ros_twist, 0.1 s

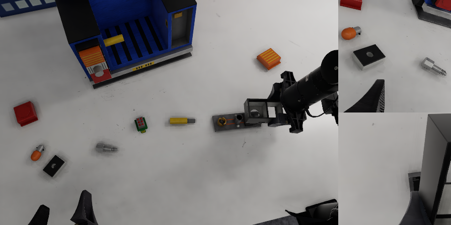R 267 -243 65, 6 25 -97, -97 26 1, 52. L 166 265 114, 90 -15 -41, 1 -93 36, 100. Camera 91 66 683, 36 -9 -93, -24 -97 0

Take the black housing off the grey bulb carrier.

right_twist: {linear: {x: -0.076, y: -0.121, z: -0.024}, angular: {x: -0.02, y: 0.03, z: -0.24}}
right_gripper: {position: 0.040}
left_twist: {linear: {x: 0.000, y: 0.000, z: 0.000}, angular: {x: 0.00, y: 0.00, z: 0.00}}
left_gripper: {position: 0.100}
